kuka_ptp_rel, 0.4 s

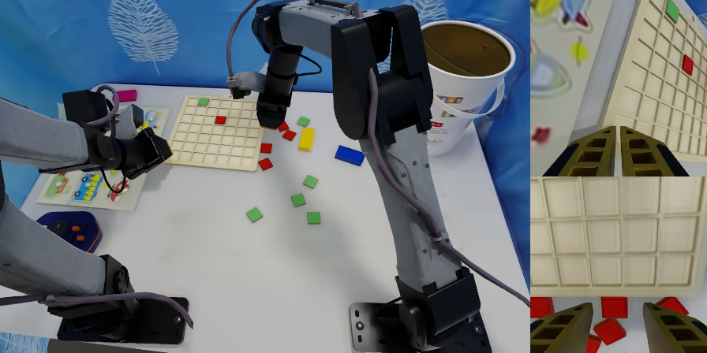R joints 25 140 120 -65 -10 -57, 433 9 23, 0 21 -98, 99 -11 -3, 42. L joints 14 89 31 1 28 -17, 328 232 20, 58 -33 -74, 20 -83 52, 2. Camera -79 -21 555, 55 5 -84, 4 -100 -4

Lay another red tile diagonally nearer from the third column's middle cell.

R: PTP_REL {A1 -0.05, A2 0.06, A3 -0.29, A4 0.46, A5 -0.02, A6 -0.02}
R: GRIP(41.9)
L: PTP_REL {A1 0.05, A2 -0.01, A3 0.00, A4 -0.02, A5 0.03, A6 0.05}
L: GRIP(2.0)
